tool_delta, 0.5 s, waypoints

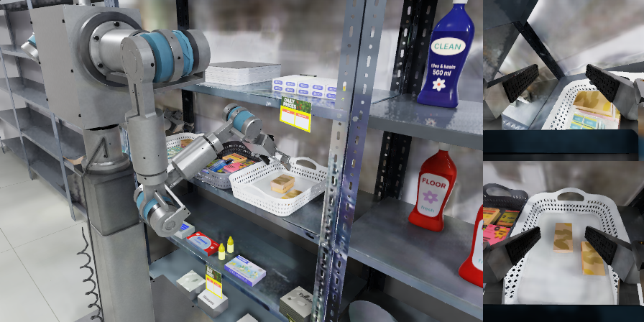R 138 444 1089, 45 66 60, 80 0 -60, 79. L -261 381 1500, 16 15 98, 82 52 -22, 84. Camera 551, 0 37 93, 100 -1 0

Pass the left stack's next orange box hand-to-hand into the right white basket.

R500500500500500500501 L495524533520475461502
